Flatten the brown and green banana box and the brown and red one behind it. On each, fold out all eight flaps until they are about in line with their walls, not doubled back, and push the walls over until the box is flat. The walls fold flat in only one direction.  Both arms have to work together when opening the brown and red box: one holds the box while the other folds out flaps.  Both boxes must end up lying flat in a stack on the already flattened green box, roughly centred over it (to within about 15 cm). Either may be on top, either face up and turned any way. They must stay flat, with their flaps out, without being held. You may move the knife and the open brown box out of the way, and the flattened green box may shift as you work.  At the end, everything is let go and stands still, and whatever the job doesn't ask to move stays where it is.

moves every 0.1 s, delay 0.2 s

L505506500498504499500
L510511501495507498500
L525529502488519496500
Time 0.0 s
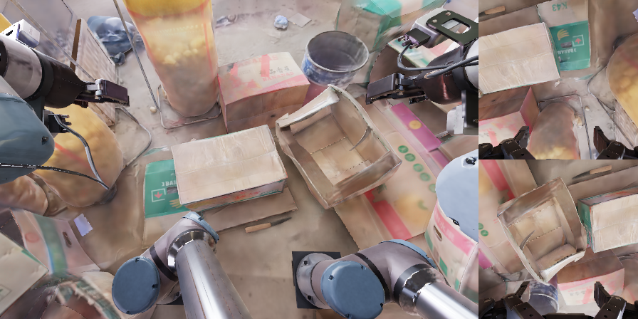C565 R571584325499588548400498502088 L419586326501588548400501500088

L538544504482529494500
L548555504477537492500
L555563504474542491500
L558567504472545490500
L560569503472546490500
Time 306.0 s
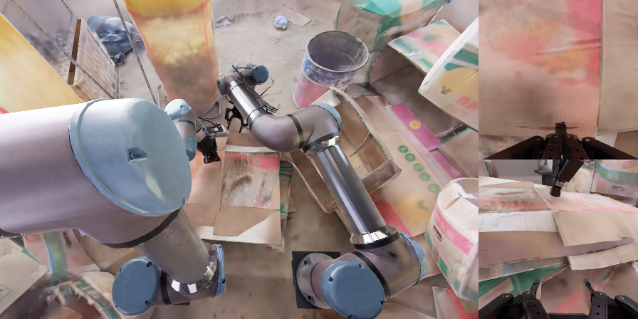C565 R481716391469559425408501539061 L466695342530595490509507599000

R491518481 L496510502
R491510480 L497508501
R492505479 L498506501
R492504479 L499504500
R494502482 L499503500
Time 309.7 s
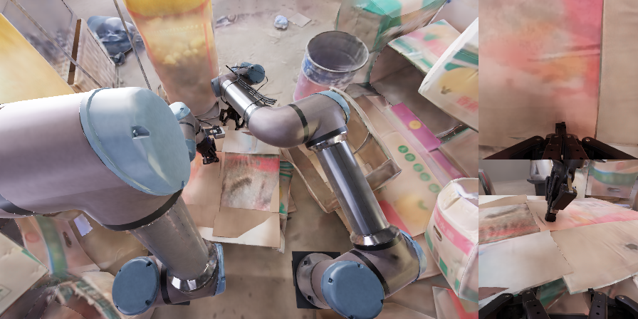C565 R477706383470559425410507543061 L465699342530595490509507599000

R501499501
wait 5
R500501502
R501501503
R502503506
R504506509
R506508512
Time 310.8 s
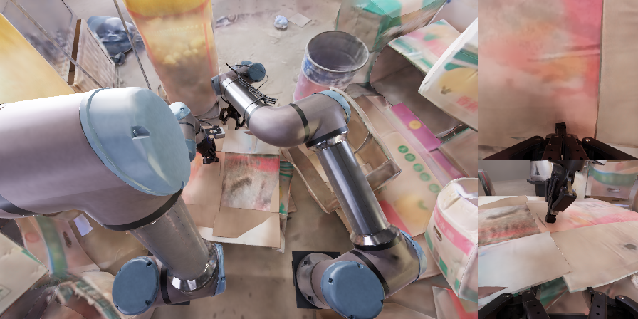C565 R477704384469559426410507543061 L465699342530595490509507599000

R507508515
R508507519
R510505521
R510503523
R511502523
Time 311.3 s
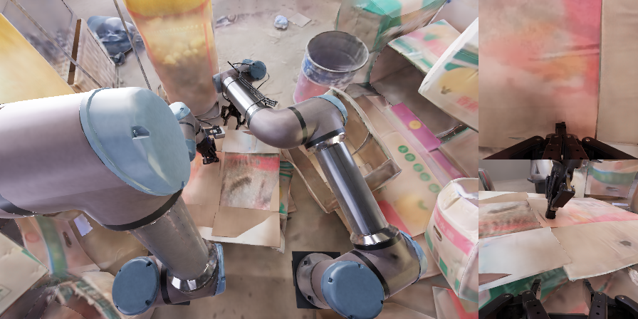C565 R479706389469559426410507543061 L465699342530595490509507599000

R510501519
R508501516
R506502510
R504502506
R502503502
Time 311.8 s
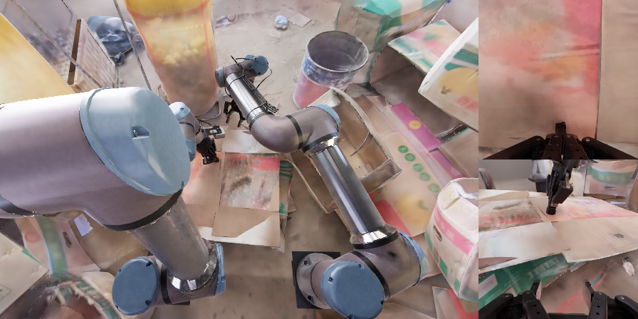C565 R482705395469559426410507543061 L465699342530595490509507599000

R501503500
R501503499
R500503499
R500503499
R500503499
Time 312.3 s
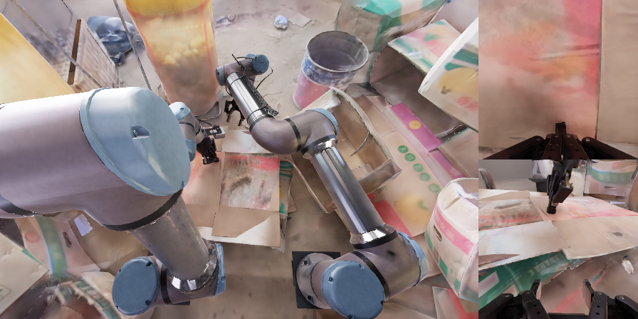C565 R483706396469559426410507543061 L465699342530595490509507599000

hold
hold
hold
hold
hold
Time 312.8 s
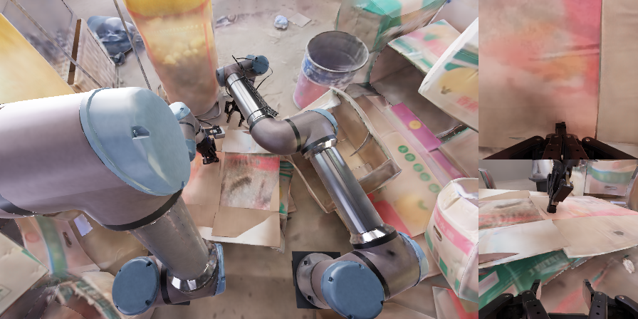C565 R483706395470559425410507543061 L465699342530595490509507599000

L502497498
L503494497
L509488491
L514484485
L523485476
L530487469
L537490462
L541493458
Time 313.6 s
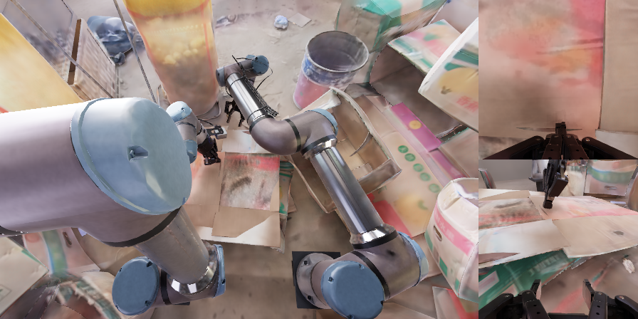C565 R483706395470559425410507543061 L470695337530595490509507599000

L539497460
L536500463
L527505472
L519509480
L512512487
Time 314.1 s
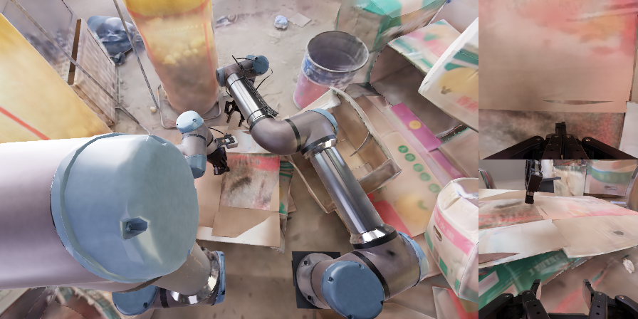C565 R483706395470559425410507543061 L479694327530595490509507599000

L508515491
L505517493
L504517494
L503514496
L503512496
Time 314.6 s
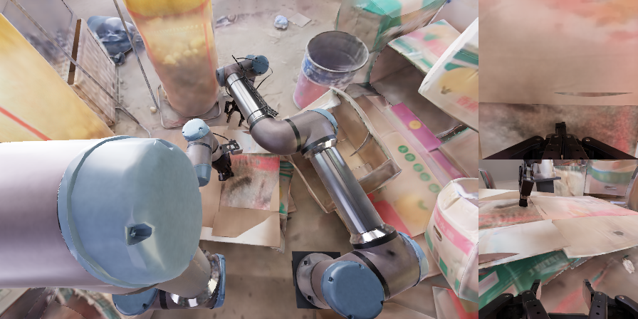C565 R483706395470559425410507543061 L482697324530595491509507599000

L502508497
L500500500
hold
L500499500
L500498499
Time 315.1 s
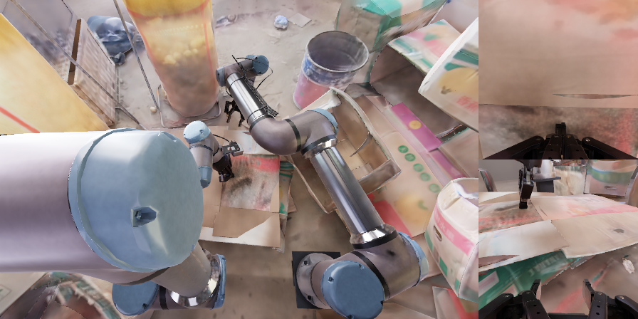C565 R483706395470559425410507543061 L482699324530595491509507599000

L499493500
L499493500
L499494501
L499496501
L499498501
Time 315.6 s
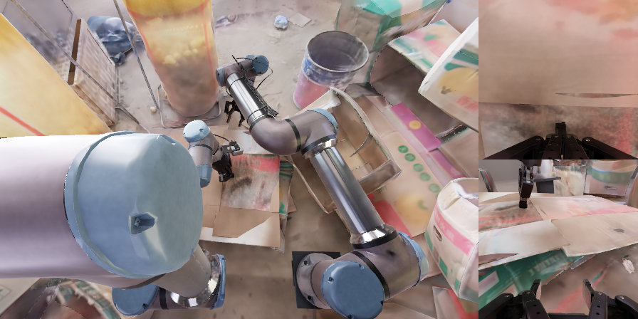C565 R483706395470559425410507543061 L482697323530595490509507599000

hold
hold
hold
hold
R501494500502500499500 L500496500
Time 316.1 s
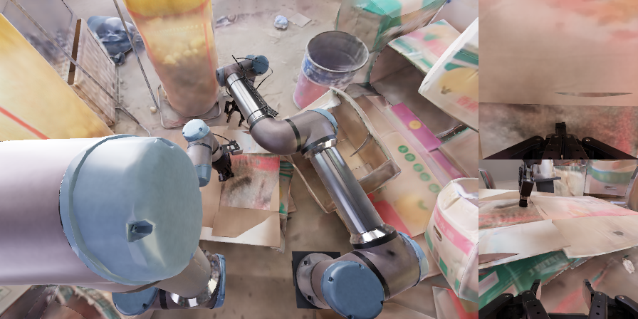C565 R483706395470559425410507543061 L482697324530595490509507599000

R502488501504500499500 L501491500
R504474501509500498500 L499479499
R506461502514499497500 L498468499
R511446498519498496527 L490453497501500500540
R517435495523497495527 L483441495501500500540
R523425489525497494527 L473431492500500500540
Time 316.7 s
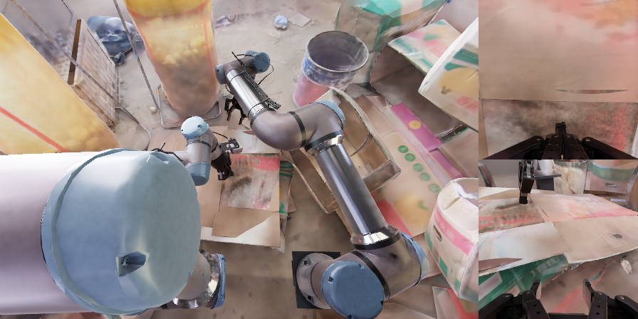C565 R484699396471566430410506543061 L482691324530595490509507599000

R529418485527496494527 L466425489500500501540
R534414481527497493516 L462424488500500501540
R539412478526497493500 L460425487500500501540
R544413476524498493500 L457424486500500500540
R548414475522499493500 L455424486500500500540
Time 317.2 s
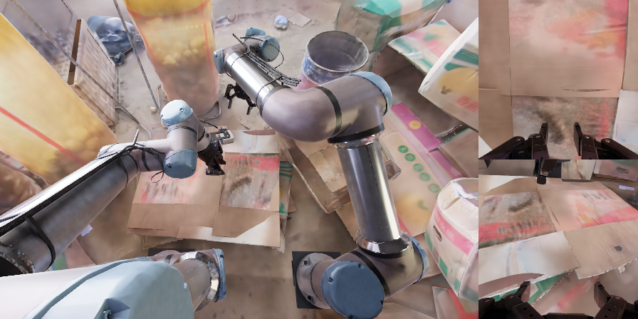C565 R493673392480585452408501540088 L471668321529595491508507599044

R550417475520499493500 L454425486500500500540
R550419475519500493500 L454426486500500500528
R543432478516500494500 L461439487500500500514
R536445482513500495500 L469450489500500500508
R525463488509500497500 L479467492
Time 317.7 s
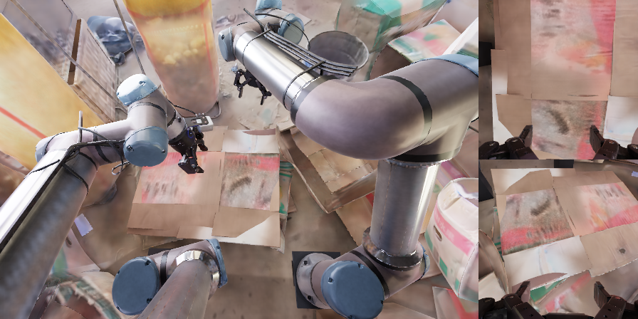C565 R506648384487595470408500539088 L458646318530595491508507599086

R516478493505500498500 L487480495
R509488496 L493490498
R505495498 L497495499
R503498499 L499498500
hold
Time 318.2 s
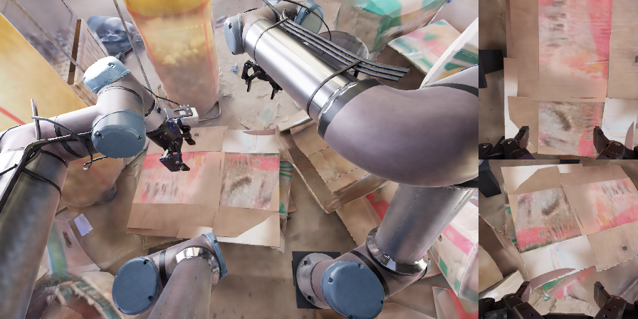C565 R511641381490596475408500539088 L454639317530595491508507599088

hold
hold
hold
hold
hold
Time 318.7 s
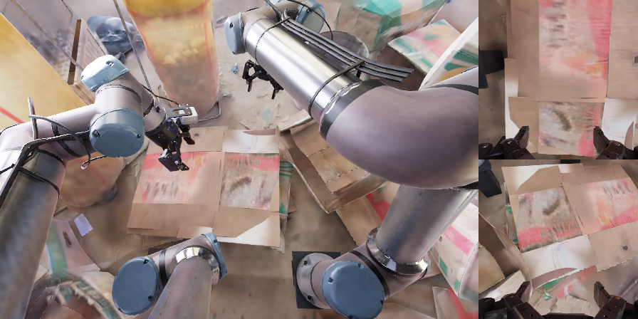C565 R511641381490596475408500539088 L453639317530595491508507599088

hold
hold
hold
hold
hold
